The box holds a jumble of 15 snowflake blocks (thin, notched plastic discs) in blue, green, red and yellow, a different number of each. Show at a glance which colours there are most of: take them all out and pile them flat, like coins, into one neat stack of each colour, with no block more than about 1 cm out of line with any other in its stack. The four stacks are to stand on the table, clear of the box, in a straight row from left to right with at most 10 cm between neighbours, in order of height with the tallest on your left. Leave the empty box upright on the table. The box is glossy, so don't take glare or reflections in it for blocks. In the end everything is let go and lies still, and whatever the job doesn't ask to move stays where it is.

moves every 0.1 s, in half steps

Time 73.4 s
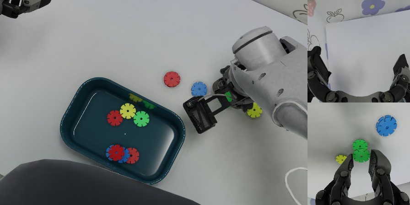C580 R538752299491600496452499588030e563633250 L441700346548557566580502440121e412698234

R501548497
R500536496
R501520497e485508506
R499508498e487500505
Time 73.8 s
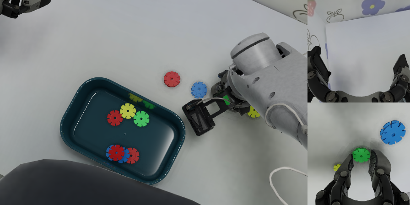C580 R538758299490599496453499588030e560638250 L441700346548557566580502440121e412698234

hold
hold
hold
hold
R503500501500500500514
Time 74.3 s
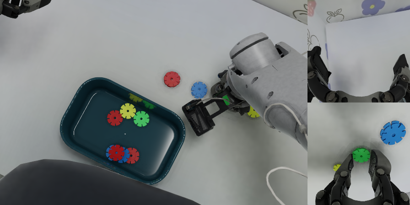C580 R538758299491599496452499588031e560637250 L441700346548557566580502440121e412698234

R502500499500500500508
hold
hold
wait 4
R498474501
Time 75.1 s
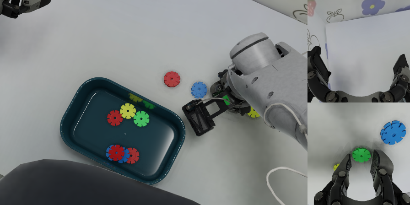C580 R538758299491599495452500588038e560636250 L441700346548557566580502440121e412698234

R497448499
R474410493
R453388483497500499500
R411410467494500502500
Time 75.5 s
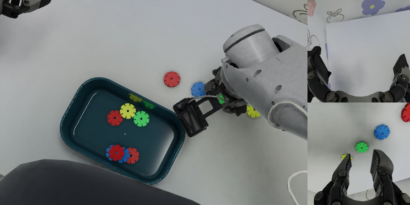C580 R531741296491599494454501589038e561623250 L441700346548557566580502440121e412698234

R386444458494500502500
R364476440490498502500e434472517
R362490441489498500500e422486521
R364502440489496500500
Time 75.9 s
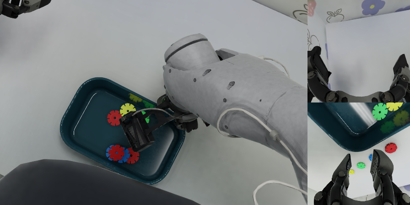C580 R509736286490599488456506590038e552617252 L441700346548557566580502440121e412698234

R364506440490498502500
R375528440492498501500
R384546443e451566512
R421564451e480586510
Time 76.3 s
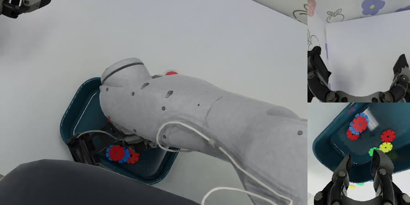C580 R485740276492599485455510589038e538624255 L441700346548557566580502440121e412698234

R448572458496500506500
R477562474
R487546483e505560496
R493524492e509542496
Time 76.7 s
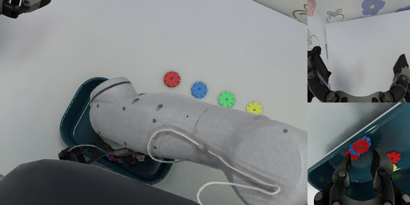C580 R479753271490598484455510589038e537637255 L441700346548557566580502440121e412698234

R493508492
hold
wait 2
R499506498
R502510499
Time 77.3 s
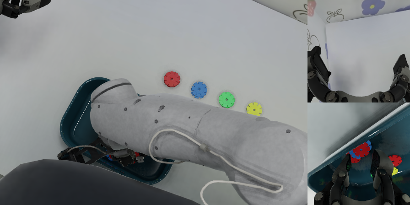C580 R478754271489598483455510589038e538640255 L441700346548557566580502440121e412698234

R501512497
R501512497e511528496
R499510498e515532494
R496508495
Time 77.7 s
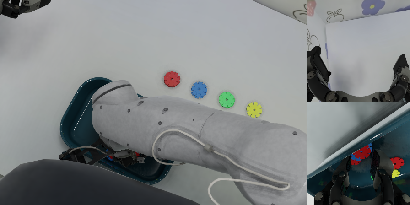C580 R478756270489598483455510589038e540643254 L441700346548557566580502440121e412698234

R497506497
R499504498
R500504500
Re507516495
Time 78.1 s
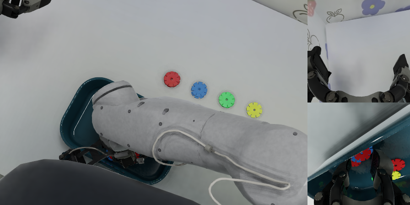C580 R478756270490598483455510589038e540644254 L441700346548557566580502440121e412698234

Re507516497
hold
hold
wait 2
R500500500500500500494
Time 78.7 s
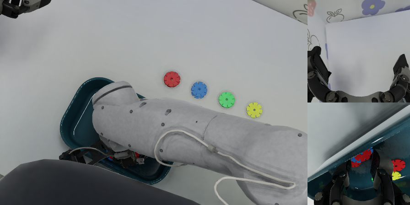C580 R478757270489598483455510589037e541646254 L441700346548557566580502440121e412698234

R500500500500500500494
R500500500500500500488
R500500500500500500488
R500500500500500500488
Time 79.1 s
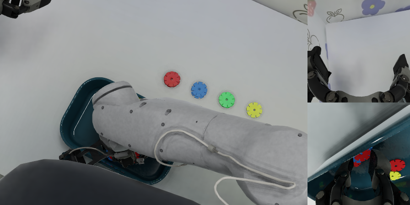C580 R478757270489598483455510589029e541646254 L441700346548557566580502440121e412698234

R500500500500500500494
R500500500500500500494
R501482502500500500494
R501464504500500500504
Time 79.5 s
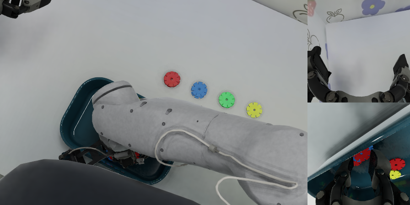C580 R478755270489598483455511589029e542644254 L441700346548557566580502440121e412698234

R502432510
R505408513
R504412516e528454500
R503430514e525468497
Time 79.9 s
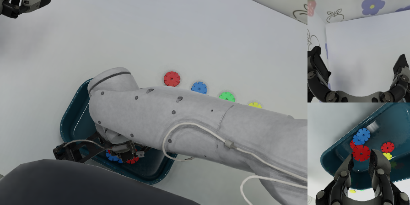C580 R479739272490598483455511589029e546636254 L441700346548557566580502440121e412698234

R500462504
R501486504
R502498499
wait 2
R513500518
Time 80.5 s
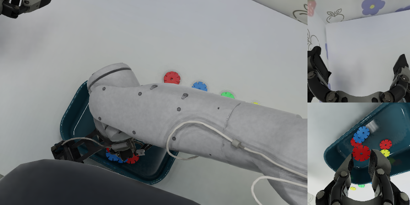C580 R479736272489598483455510589029e547634254 L441700346548557566580502440121e412698234

R529500536
R555500573501510504500
R572502595503516507500
R585502611504522511500
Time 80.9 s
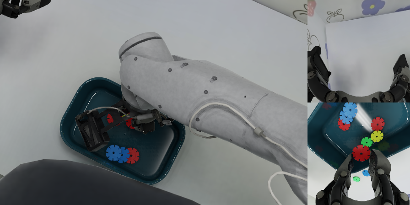C580 R490736288485598485460508591029e552636253 L441700346548557566580502440121e412698234

R585502611506524515500
R582518604507524512500
R576534593504520511500
R549560561501514508500
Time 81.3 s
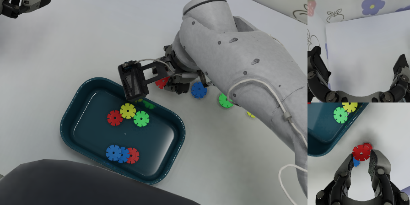C580 R506740308473596492473501596029e555642251 L441700346548557566580502440121e412698234

R539576541504506499500
R506576511
R497568499
R493550498
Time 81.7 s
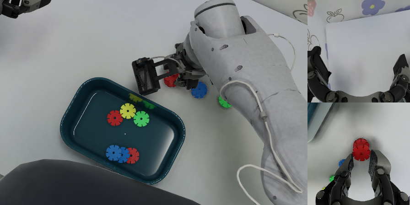C580 R509753311473596493474500597029e547651251 L441700346548557566580502440121e412698234

R495538498e461524498
R495520498e475510501
R500508500
R496500501
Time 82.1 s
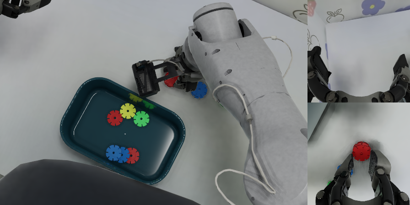C580 R509757311473596493475500597029e543654251 L441700346548557566580502440121e412698234

R496500500
R495500498
R496500500
hold
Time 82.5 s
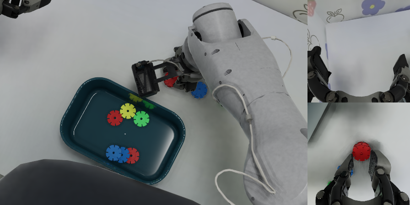C580 R509757311473596493475500597029e543654251 L441700346548557566580502440121e412698234

hold
R495500498
R495500498
hold
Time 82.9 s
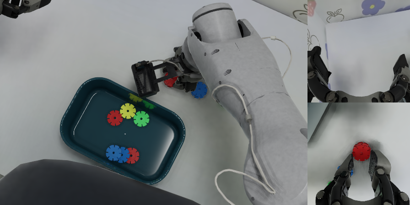C580 R509757311473596493474500597029e543654251 L441700346548557566580502440121e412698234

hold
hold
R498500501500500500514
R498500501500500500508
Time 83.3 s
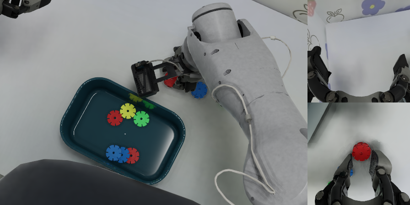C580 R509757311473596493474500597032e543654251 L441700346548557566580502440121e412698234

hold
hold
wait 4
R500476500
R499452498
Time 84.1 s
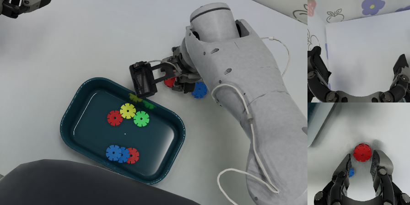C580 R508755310473596492474501597037e544651252 L441700346548557566580502440121e412698234

R490414497502496495500
R482388492504492488500
R440408467508486482500
R413440445511482479500
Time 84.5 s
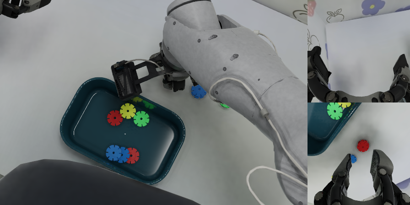C580 R500738306484599495470500595037e548635254 L441700346548557566580502440121e412698234

R389478420507478478500
R386498423509480478500
R402530432508482482500
R418554441506486487500
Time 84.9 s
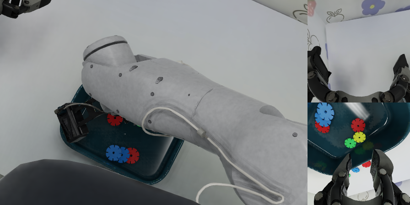C580 R480740292498600499459500591037e535632255 L441700346548557566580502440121e412698234

R457570465502494493500e466578496
R479574484e490590491
R495562493
R500544496
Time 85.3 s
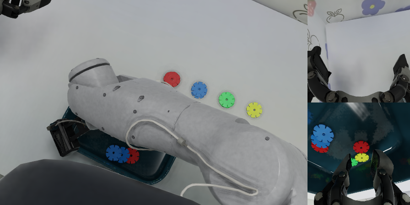C580 R476753289500600500457500590037e531645254 L441700346548557566580502440121e412698234

R502520499
R500506500e505518496
Re506512498
hold
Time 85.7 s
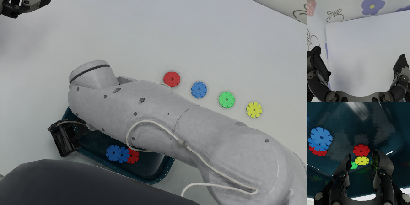C580 R475754289500600500456500590037e531647253 L441700346548557566580502440121e412698234

R504500500
hold
hold
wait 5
R501504504
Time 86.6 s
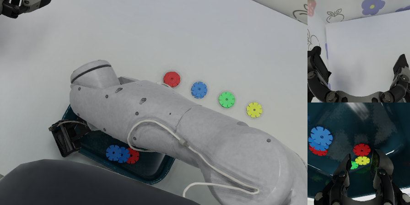C580 R476755289500600500457500590037e531648253 L441700346548557566580502440121e412698234

R501510504
R501512502
R499514496499498498500
R497512497e504526494
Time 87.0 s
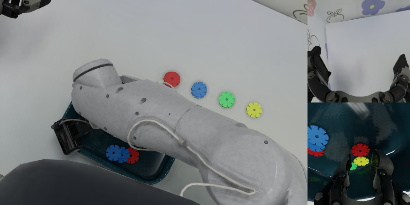C580 R477756290501600500457500590037e531649253 L441700346548557566580502440121e412698234

R496510495e508526493
R495508493
R501508497
R500506500
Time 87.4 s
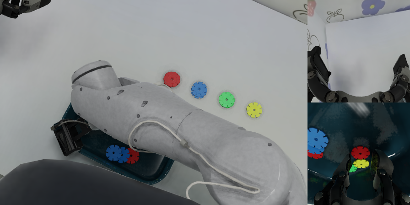C580 R476758290501600500457500590037e531652252 L441700346548557566580502440121e412698234

R499504498
R499504496
R499502496e506510498
R499502496e506510498
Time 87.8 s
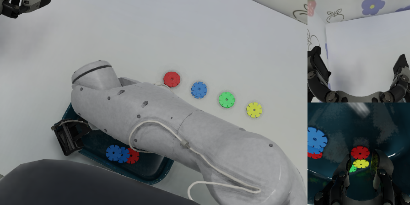C580 R477758290501600500457500590037e531653252 L441700346548557566580502440121e412698234

R498502494
R499502496
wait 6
R500500500500500500494
R500500500500500500494
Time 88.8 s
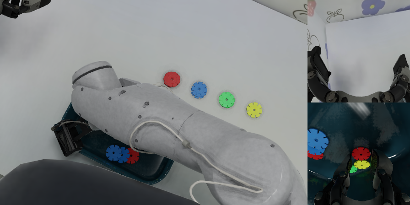C580 R476758289501600500457501590034e532654252 L441700346548557566580502440121e412698234

R500500500500500500488
R500500500500500500488
R500500500500500500488
R500500500500500500494
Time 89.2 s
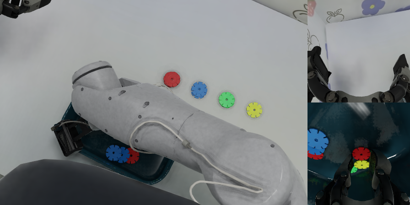C580 R476758289501600500457501590030e532653252 L441700346548557566580502440121e412698234

R500500500500500500494
R499482498500500500494
R499462496500500500504
R497426497
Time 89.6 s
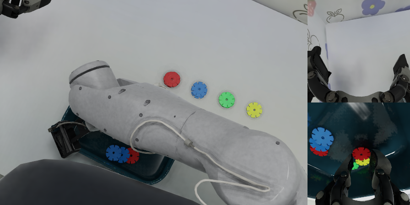C580 R476753288501600499457501590030e534651253 L441700346548557566580502440121e412698234

R499400496
R498406501e537458507
R501424502e531472503
R499462498
